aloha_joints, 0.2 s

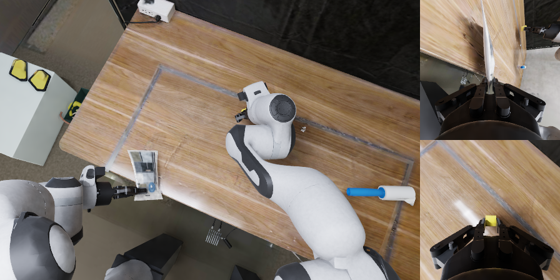R joints 17 46 11 -91 -2 155 -65, 685 102 76, 23 23 -94, 71 -71 0, 26. L joints 22 13 26 -158 -67 117 36, 284 344 62, 39 -70 -59, 28 -52 81, 11. Camera 311 103 1036, 23 9 -97, 38 -93 0
[0.389, 0.222, 0.450, -2.757, -1.176, 2.047, 0.627, 0.12, 0.288, 0.808, 0.198, -1.590, -0.038, 2.705, -1.137, 0.30]

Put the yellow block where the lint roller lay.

[0.389, 0.222, 0.450, -2.756, -1.176, 2.047, 0.627, 0.00, 0.289, 0.807, 0.198, -1.594, -0.039, 2.712, -1.137, 0.00]
